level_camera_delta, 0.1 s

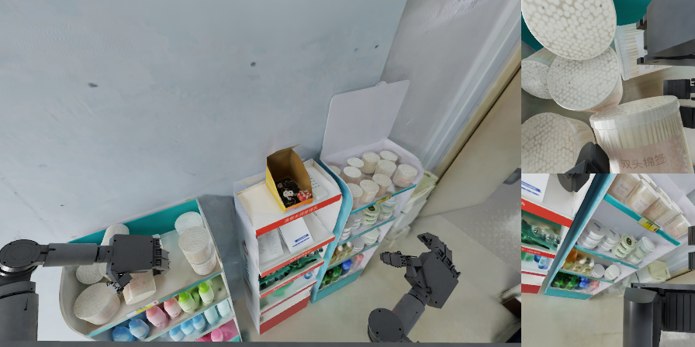R 457 669 365, -16 67 72, -98 -5 -17, 124, tips -60 -28 152, -102 -169 146, -78 -190 142, -6 -90 64. L -380 685 314, -55 82 -13, 50 46 73, 78, tips -57 69 138, -78 164 130, -49 175 130, -11 105 32. Base. Camera 778, 0 66 75, 100 0 0

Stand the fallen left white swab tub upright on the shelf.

R500500500t500500500i500499500m500500500 L510484496512499508484t500500500i500500500m500500500r500500500
